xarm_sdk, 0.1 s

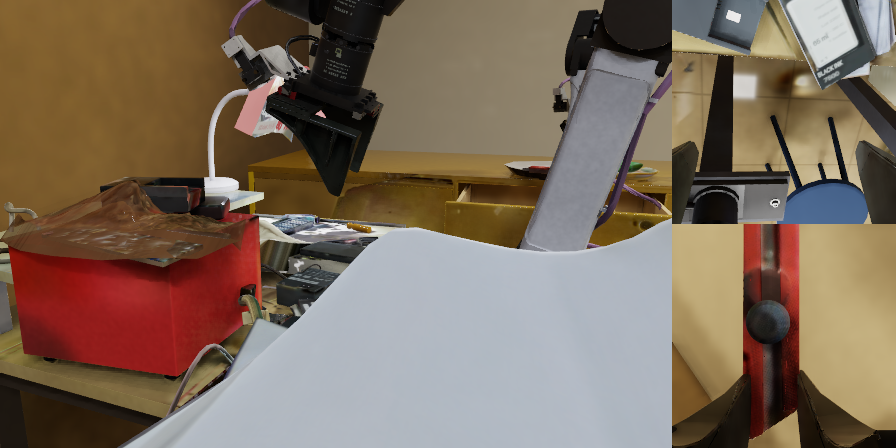R -5 -639 132, 61 -34 -71, -48 -88 1, 22. L 243 173 224, 35 -10 -93, 12 -98 15, 86. Camera 1 770 321, 37 -90 -24, -92 -39 0
right.set_servo_cartesian([-4.9, -638.9, 131.9, 178.9, -44.6, -27.6])
right.set_gripper_position(219)
left.set_servo_cartesian([243.3, 173.0, 224.1, 170.6, -19.3, 10.3])
left.set_gripper_position(838)

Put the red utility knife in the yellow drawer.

right.set_servo_cartesian([-21.1, -658.0, 68.2, 180.0, -44.3, -30.3])
right.set_gripper_position(0)
left.set_servo_cartesian([242.9, 170.9, 223.2, 169.8, -18.7, 10.4])
left.set_gripper_position(849)
